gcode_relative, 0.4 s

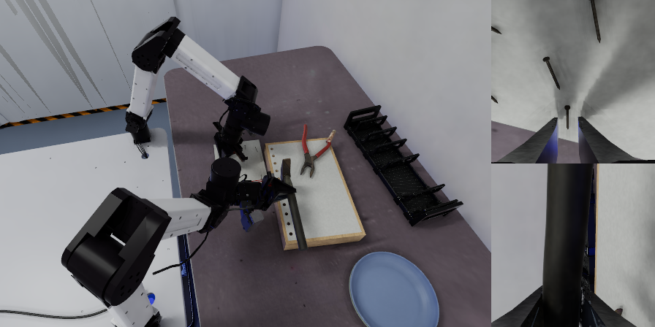R 391 -90 134, 97 -10 -20, -19 9 -98, 21. L 254 136 19, -34 -10 -93, 33 -95 -2, 12. Camera 209 -374 719, 13 55 -82, 97 -23 0

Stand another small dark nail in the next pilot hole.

T1 G91 G1 X0.0 Y0.0 Z0.0 A0.0 B0.0 C0.0 S0.0
T2 G91 G1 X-0.5 Y0.5 Z-3.7 A-0.4 B-0.2 C0.1 S0.0
